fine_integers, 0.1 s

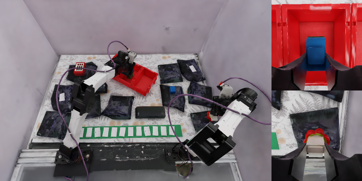R 194 -476 148, 48 0 -88, -1 -100 -1, 31. L 532 -4 80, 59 -40 -70, -55 -83 1, 32. Camera -126 -34 912, 52 -1 -85, -2 -100 0
19382,-47571,14772,-30352,130,-7831,3144,53229,-354,8020,25895,-7734,10858,3172

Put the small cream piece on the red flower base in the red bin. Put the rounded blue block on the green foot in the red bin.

19382,-47570,14771,-30352,130,-7831,2201,53883,-1131,7909,25468,-7634,11596,2114
